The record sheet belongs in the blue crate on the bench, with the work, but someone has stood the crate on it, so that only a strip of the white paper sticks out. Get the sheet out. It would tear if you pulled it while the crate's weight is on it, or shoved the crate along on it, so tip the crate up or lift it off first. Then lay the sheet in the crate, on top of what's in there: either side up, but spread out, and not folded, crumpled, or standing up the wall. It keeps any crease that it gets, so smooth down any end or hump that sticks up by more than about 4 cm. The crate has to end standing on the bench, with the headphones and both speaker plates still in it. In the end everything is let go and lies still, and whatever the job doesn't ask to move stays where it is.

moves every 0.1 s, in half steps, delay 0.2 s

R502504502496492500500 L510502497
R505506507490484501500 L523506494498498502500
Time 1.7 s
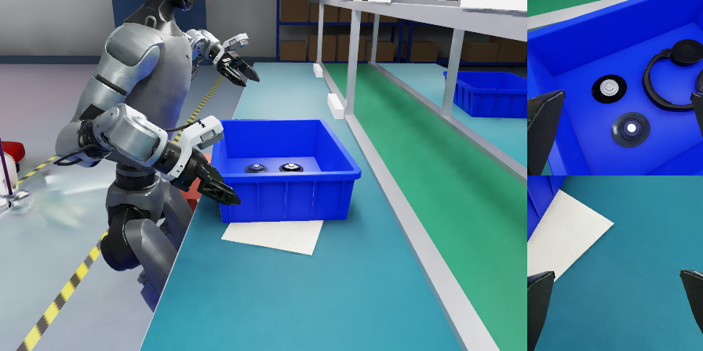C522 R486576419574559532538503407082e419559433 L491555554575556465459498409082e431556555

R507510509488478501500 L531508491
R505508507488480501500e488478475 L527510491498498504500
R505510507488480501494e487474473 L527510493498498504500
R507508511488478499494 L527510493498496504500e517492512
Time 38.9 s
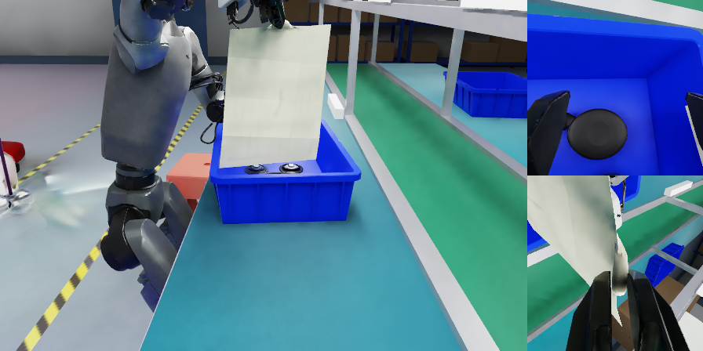C522 R508512468521567571496428570008e463495417 L529576496570568478495474403076e472566534

R544488519510526503492 L501496534503502492500
R544488519510526503492e512504503 L502494538505502490500
R545488517510528503492e512506501 L502496536503500492500
R544488519510528503492 L500496536503500492500
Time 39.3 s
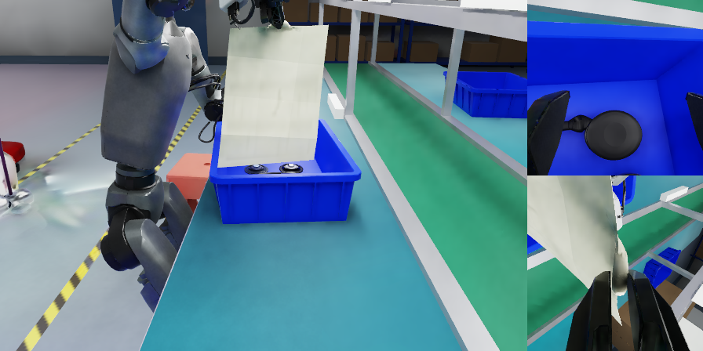C522 R507512473519567572495428569008e464494418 L528575501572566477491476403076e470566538

R544488519508528503492 L500496538505500492500
R546490519510528503492 L500494540505502492500
R547492517510530503492 L500494540505502492500
R546492519510530503492 L500496540503500492500
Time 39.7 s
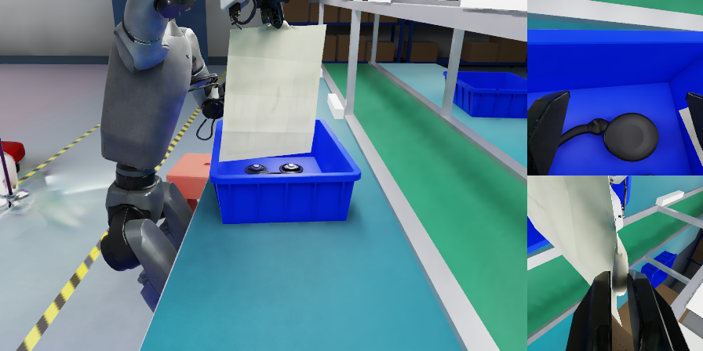C522 R507512478518566573493427568008e466495419 L528575507574563477489478403076e467565542

R546492519510530503492 L500496540503500492500
R548488519510528501492 L500494540505500492500
R549488517510528501492 L502494540505500492500
R549488517508530501492 L500494540505500492505
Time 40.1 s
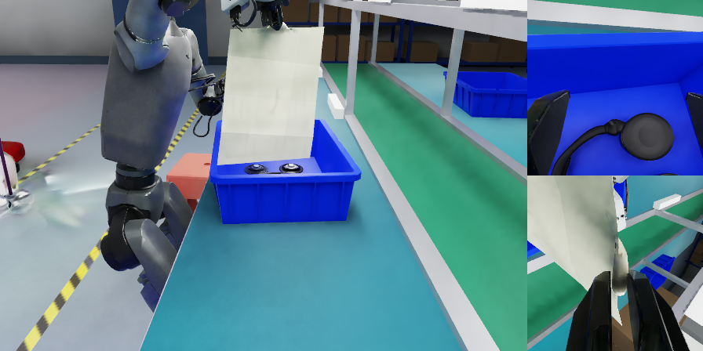C522 R507514482516566574493426567008e467494420 L527574513576561477486480403076e463564547

R549490517508530501492 L498496542505500492505
R550490519510530501492 L498494542505502492500e476494516
R550490519510530499492 L498492542503502494500e478494514
R550490519510532499492 L500494544505500494500
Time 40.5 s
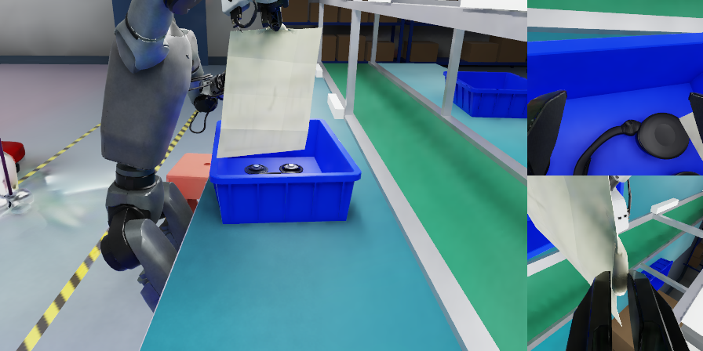C522 R506514486514566574493426567008e469493422 L527574518578558476483483403080e459562551

R552490519508532499492 L498496544505500494500
R552490519508532499492 L497494546505500492500
R553488517508530499492 L498492544505500494500
R553490515508530497492 L498490542505500494500
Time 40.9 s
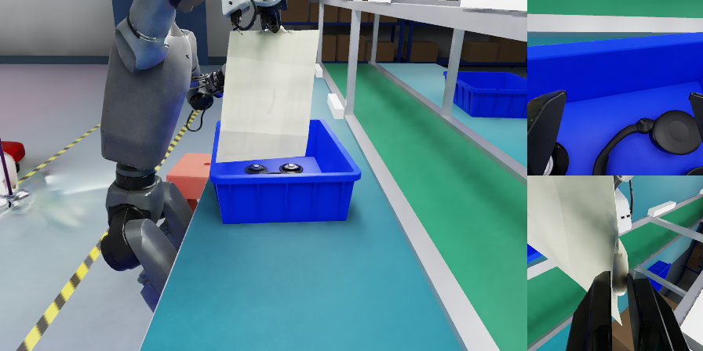C522 R506516491513565575493426566008e470493423 L526573524579556475480484403080e455561553

R555490518510532497492 L498492542503500494500
R555490518510532497492 L496494544503500494500
R553490517508532497492 L497492546505500494500
R555490518509532495492 L497492546505500494500
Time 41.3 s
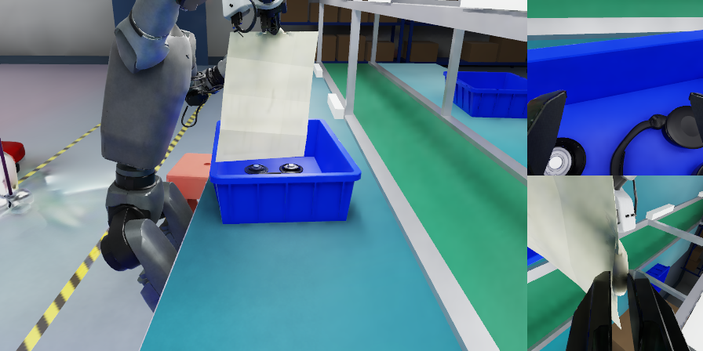C522 R505517495512565575493425566008e472492425 L525573529579555474478486404080e451559556

R554490520509532495492e513506507 L495492548505500494500
R556490518509532495492e515508508 L495492548505498494500
R557488516509532495492 L497490546505498494500
R557488516509532495492 L496490544502500496500
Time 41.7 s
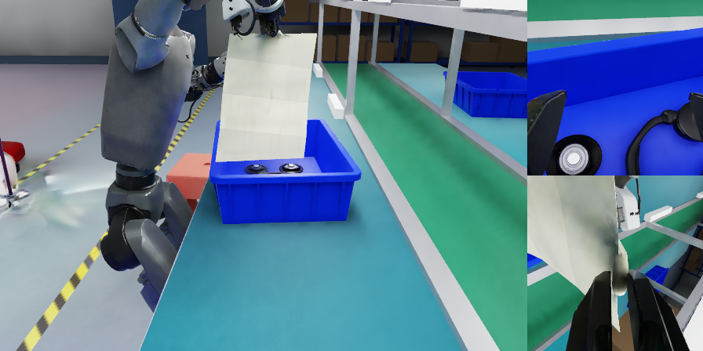C522 R505518500511564576493424565008e473492427 L523572535580553472475487404080e447556559

R557492516508532497492 L493492546
R556492518508532497492 L493492548504500498500
R556492518509532495492 L493490548504500496500
R558490518509532495492 L493490548504500496500
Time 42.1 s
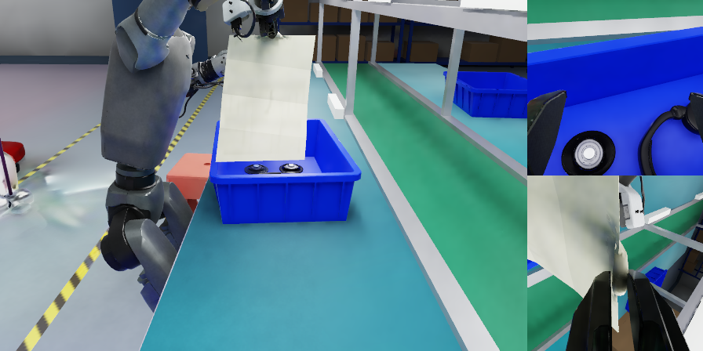C522 R504519504511564576492424565008e476492429 L522571540580552471473488404080e443554560

R559490516509532495492 L491490547504500496500
R558488518511534495492 L491490547
R561486516511534493492 L493490548504500496500
R559488516509532493492 L493490546504502498500
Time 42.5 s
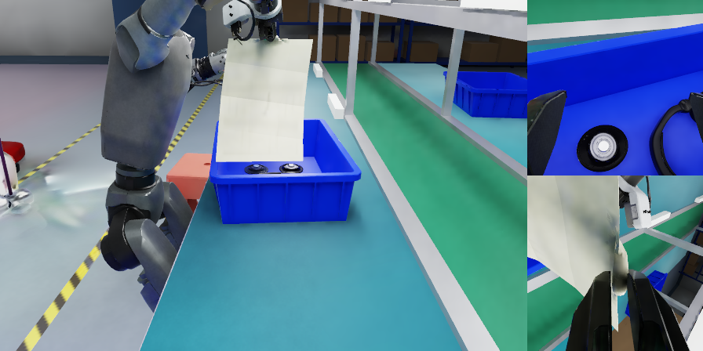C522 R504521508510564576493424565008e477492432 L520571546580552469471488405080e440551562

R561488516509532493492 L491490545
R560488518509532493492 L487490547504502498500
R562486518509534491492 L487490547
R562486518509534491492 L489490547506502499500
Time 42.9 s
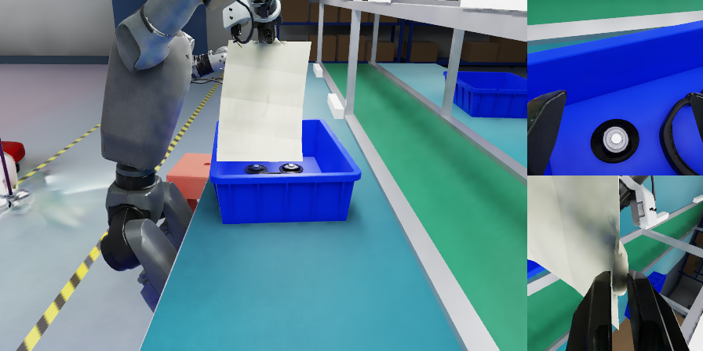C522 R503523512509563577493423564008e479492435 L518570551579551467468488406080e438549563

R563486516509532491492 L489488545
R561488516509532491492 L487490547504502498500
R563486516509532491492 L487490545
R565484517509534491492e513510513 L489488547504500498500
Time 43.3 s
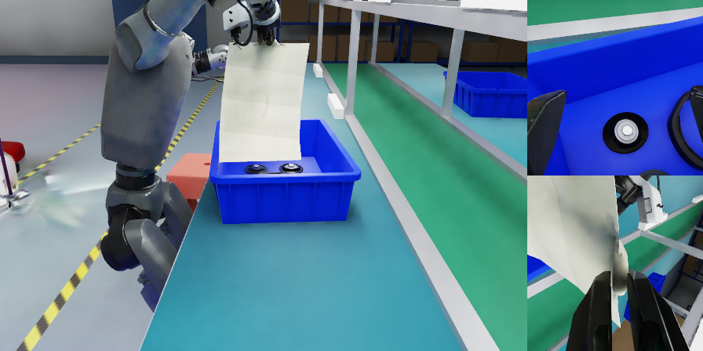C522 R503524517509563577494423564008e481492438 L516569556579551465466489407080e436546563

R563484516509532491492e513510513 L487488545506502501500
R565484517509534491492 L487490547
R565484517509532491492 L487490547504502500500
R567486517511532491492 L487490545
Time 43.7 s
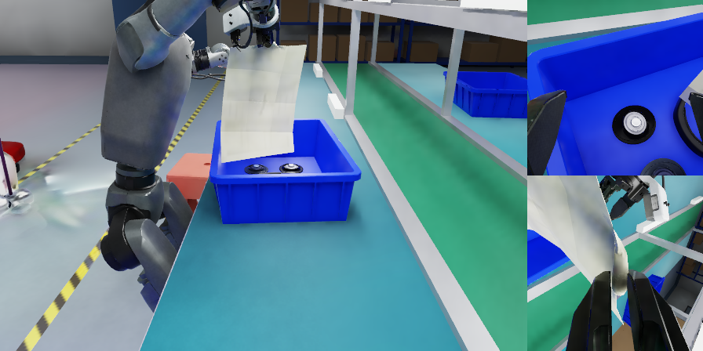C522 R502526521508563578494423563008e483493441 L514568562578551463463489408080e436545564

R566484519511532491492 L485490547504502498500
R566486519511534491492 L485490545
R565484517511534491492 L485488545506502501500
R567484515511534491492 L486488543
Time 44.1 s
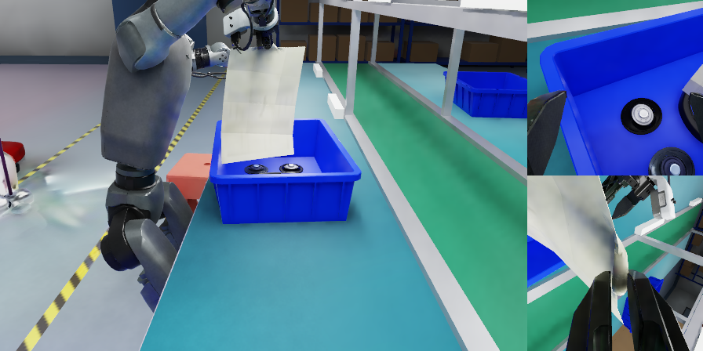C522 R502527525508562578493422563008e484494445 L512567567577551461461488409080e436543565

R567484517509534491492 L485488545506502501500
R564484519509532491492 L485490545
R567484517509532491492 L485490545504502500500
R566482519511532491492 L484490543
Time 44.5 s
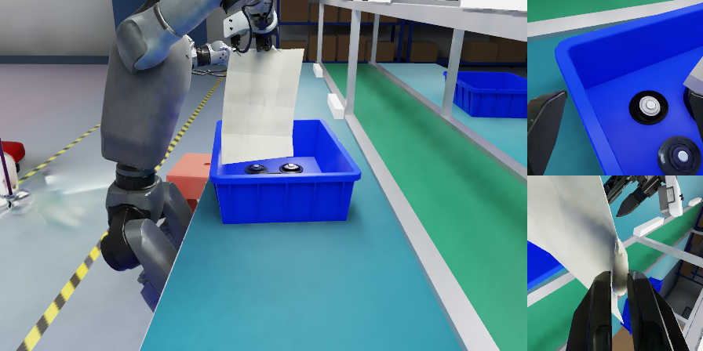C522 R502529530508562578494422562008e485494448 L510567573576551459459489410080e437541566

R566482519511534491492 L484490543504502500500
R566482519511534491492 L484490543504502500500
R569482515511534491492 L486490541504504500500
R568482519511532489492 L489494529
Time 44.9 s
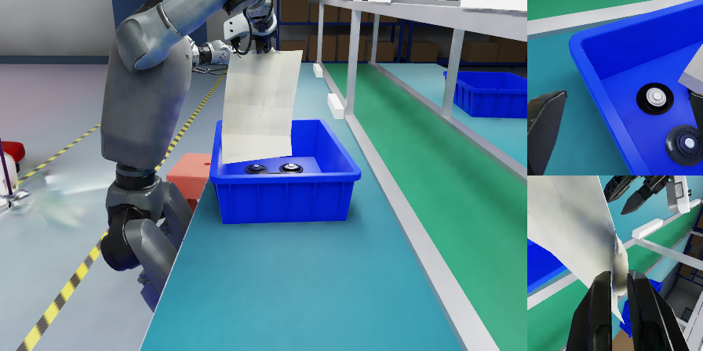C522 R501530534508561579494422562008e486495452 L508566579575551458457489410080e438540566

R568484523511532489492 L492496519
R566488527511532491492 L495496510
R568486525511534491492 L497494510
R570484525511534491492 L497494508
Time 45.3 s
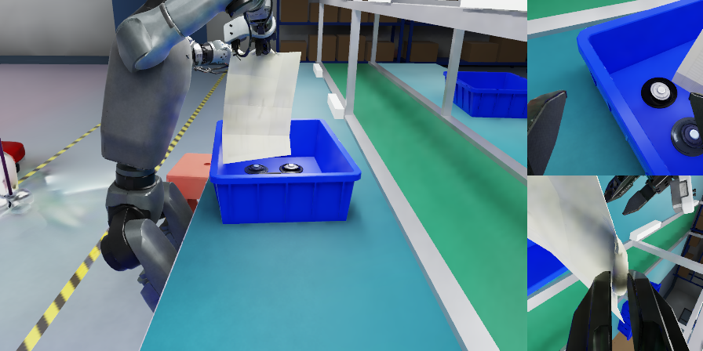C522 R501532539507561579494421561008e486496457 L506565582574551457455489411080e440539567

R570484525511534489492e506520523 L497494508
R568486525511532491492e506522523 L499494508
R570486523511532491492 L499496506
R570484523509534491492
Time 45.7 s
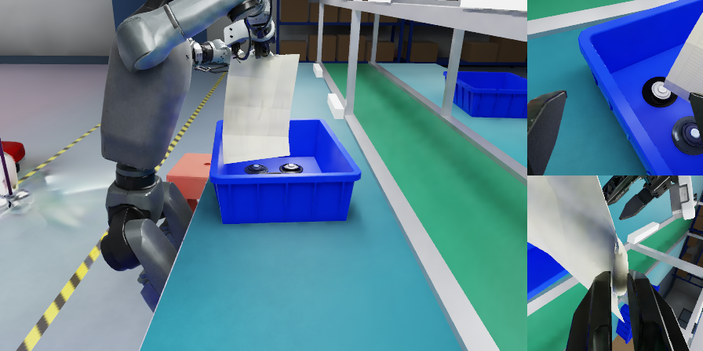C522 R500534544507560580494420560008e487499462 L506565582574552457455490411080e440538567

R568486521509534491492
R570486519509534491492
R571486517511534491492
R569484515511532491492
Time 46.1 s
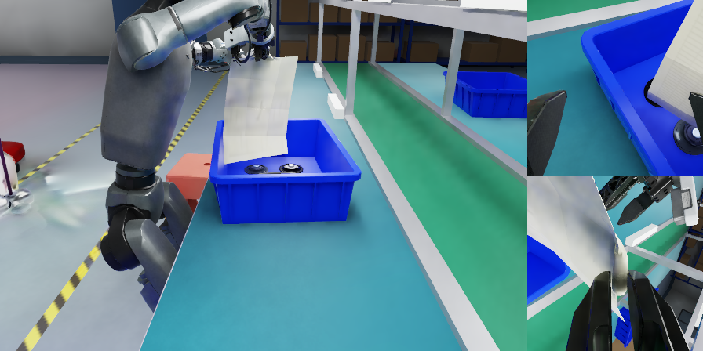C522 R500536550507559580494420560008e487502467 L506565583574552458456491411080e440538567

R570488505511534491492
R570492499509534491492
R571496497507534491492
R569498497507532493492 Le496490502
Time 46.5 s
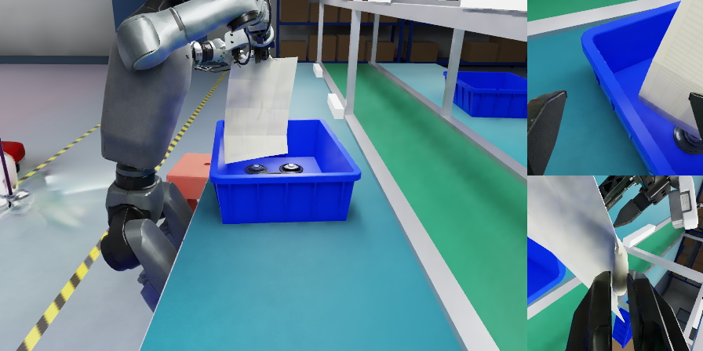C522 R500537553507558581493419559008e486504470 L506565583574552458456491411080e440538567

R571494495507532491492 Le496488502
R571494493507532491492
R569492495507532491492
R569492495507532491492
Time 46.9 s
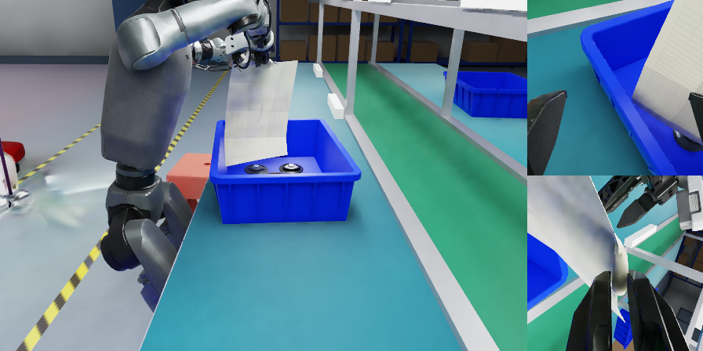C522 R500540554507558581494419559008e486505471 L506565583574553458455491411080e440537568

R569490495507534491492
R571490493507534491492
R571490493507534491492
R567492495507532491492
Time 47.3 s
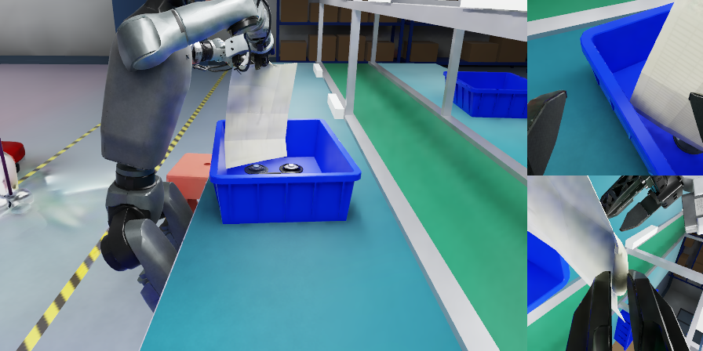C522 R500541554507558581494419559008e486506471 L506564583574552457455491411080e440537568

R569492495507532491492
R569490493507532491492
R571490493507532491492
R569490493507532491492
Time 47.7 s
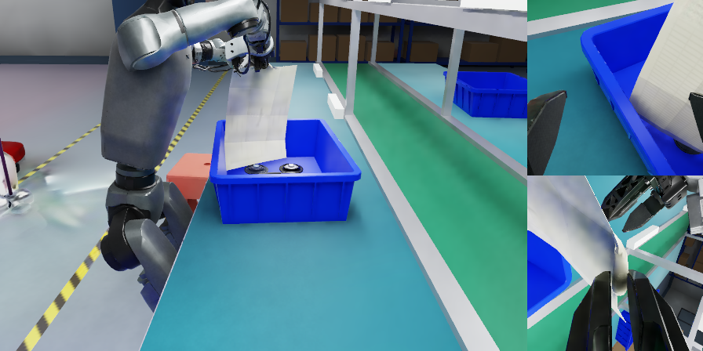C522 R500543554507558581494419559008e486507472 L506565583574552457455491411080e440537568

R569490495507532491492
R571490495507532489492
R571490495507532489492
R571486493507532489492
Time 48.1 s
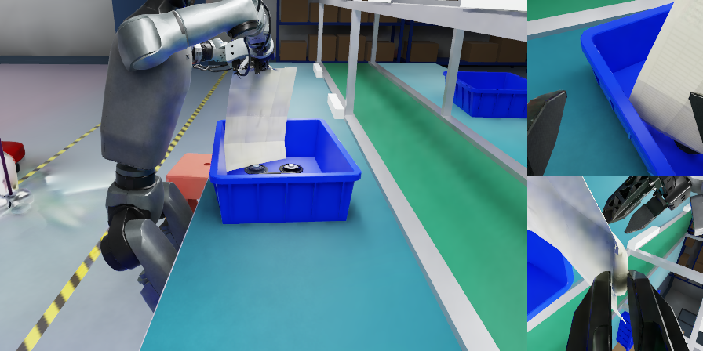C522 R500544555506558581494419559008e487507472 L506565583574552457455491411080e440536568

R569484493507532491492
R571482491507534491492
R571482491507534491492
R569482493507532489492
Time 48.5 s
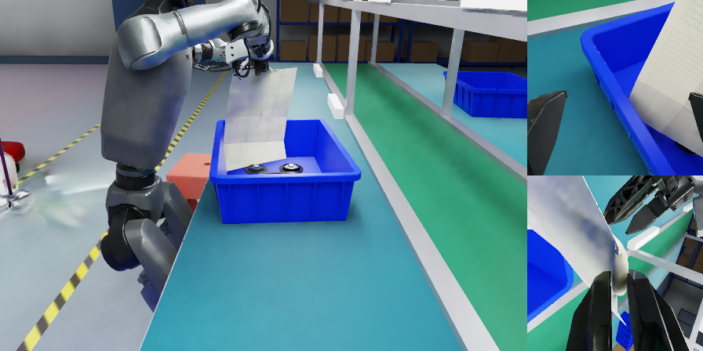C522 R500545555506558581494419558008e487508472 L506565583574552457455491411080e440536568

R561484494507528491492
R553486493505524492492
R543488494505520494492
R535490495503516494492
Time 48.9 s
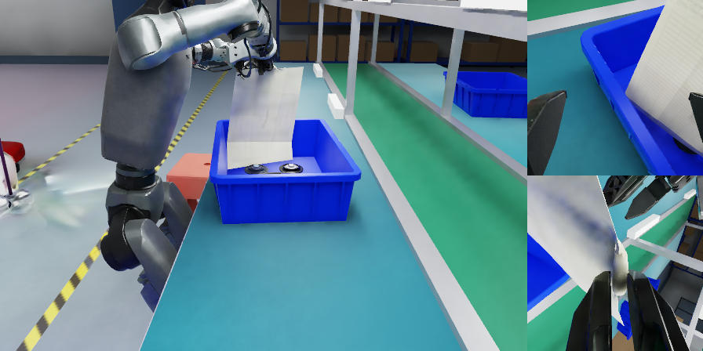C522 R504544554513557581496418558008e487508472 L506565583574552457455491411080e440536568

R524494496502512496492
R514498497500508498492
R508498499
hold
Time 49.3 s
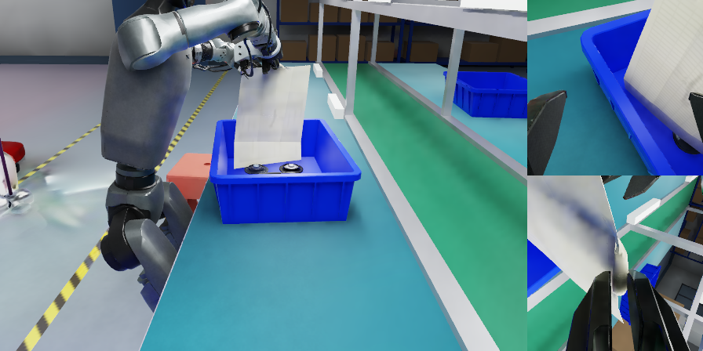C522 R508543554519555581498418557008e487508472 L506565583574552457455491411080e440536568

hold
hold
hold
hold
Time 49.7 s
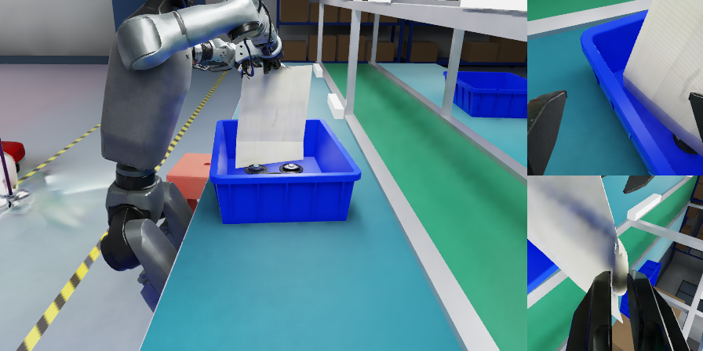C522 R509543554521555581499418557008e487508472 L506565583574552457455491411080e440536568

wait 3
R500502480494504499492
R502502458490508501492
R504504442486512503492
R498512441481512504492
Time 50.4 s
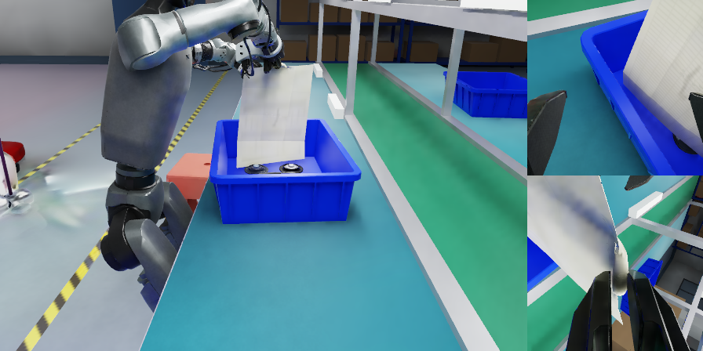C522 R509542552522556580499418558008e487507471 L506565583574552457455491411080e440536568

R498514439482512502492
R498514438482512502492
R500526436478510504492
R498536436476506504492
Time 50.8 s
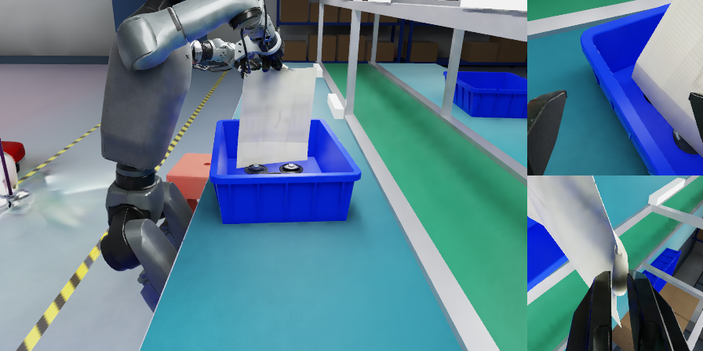C522 R510542542528563572504424565008e488502464 L506565583574552457455491411080e440536568

R500550438474502503492e509506471
R500558438472498503492e511514473
R500562440472496501492
R500560440472494499492
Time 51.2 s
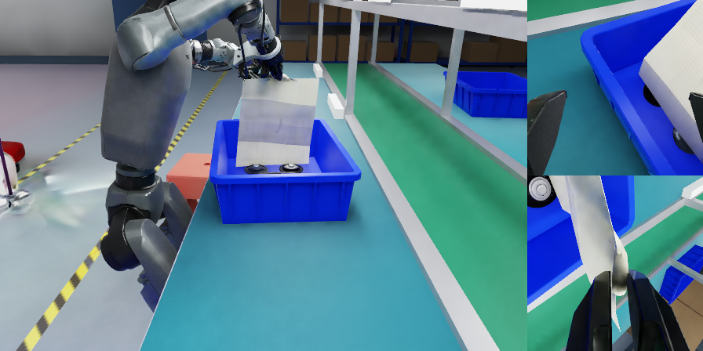C522 R510548531529573561509434575008e488500459 L506565583574552457455491411080e440536568

R500566440472494501492
R500568438472494503492
R500566438472496503492
R500566436470496501492
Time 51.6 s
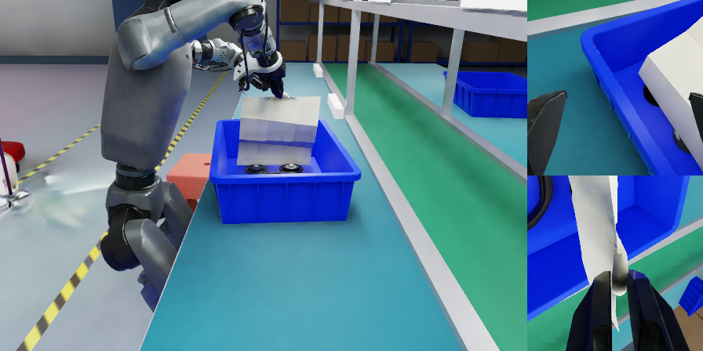C522 R510558521527582550507447584008e489502456 L506565583574552457455491411080e440536568

R500566436470496501492
R500566436470496503492
R500566436472496503492e509526489
R501566434472496503492e509528489
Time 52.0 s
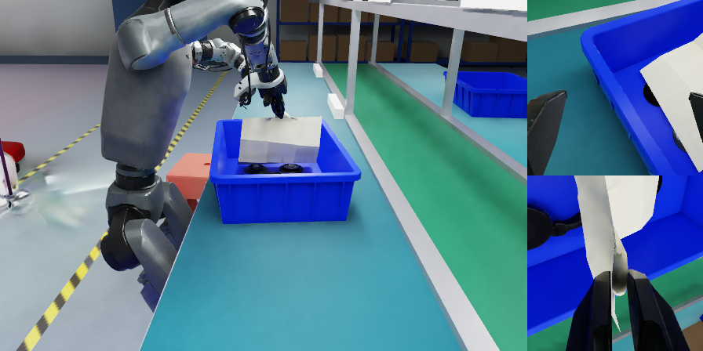C522 R511568511526590536505461592008e490504454 L506565583574552457455491411080e440536568

R500564436472494501492
R502562436470494501492
R500564436470494501492
R501564434470496503492
